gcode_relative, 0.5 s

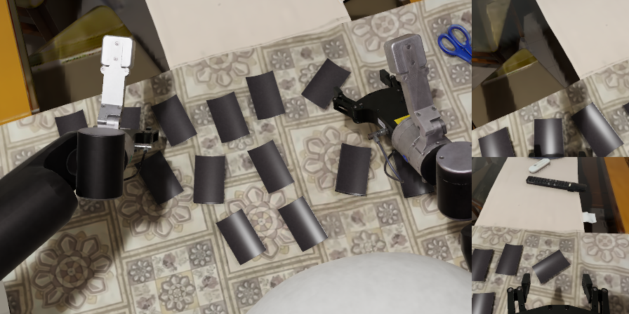R 466 -222 136, 81 13 -58, 15 -99 -2, 69. L 512 143 50, 48 -9 -87, -28 -96 -5, 60. Camera 110 61 1080, 30 -7 -95, -23 -97 0

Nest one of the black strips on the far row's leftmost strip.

T2 G91 G1 X4.3 Y5.3 Z-0.9 A0.3 B-0.4 C0.2 S60.4
